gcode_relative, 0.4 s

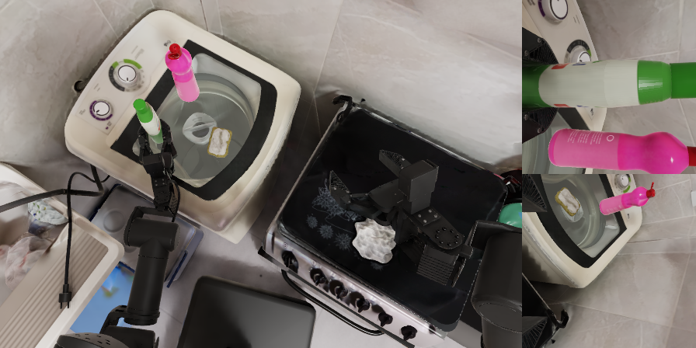R 502 -106 291, 65 54 -52, 64 -77 0, 108. L 534 436 63, 86 51 -8, 50 -86 -12, 44. Camera 246 20 899, 27 8 -96, 28 -96 0

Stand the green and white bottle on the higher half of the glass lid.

T2 G91 G1 X0.4 Y1.7 Z-4.8 A0.1 B0.0 C0.1 S28.0
